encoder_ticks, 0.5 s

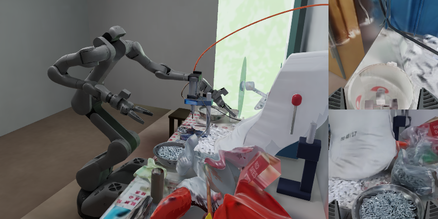R joints -128 4 7 -162 5 -17 6, 338 -257 238, 93 0 -37, 0 -100 -1, 119. L joints 20 38 22 -65 -59 37 23, 743 475 65, 71 22 -67, 30 -95 1, 103. Camera 989 -1727 877, -33 88 -34, 94 35 0
596,2091,2132,200,2101,1856,2117,119,2271,2484,2302,1312,1382,2468,2305,103

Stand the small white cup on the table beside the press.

596,2091,2132,200,2101,1856,2117,119,2273,2494,2295,1289,1376,2486,2311,93
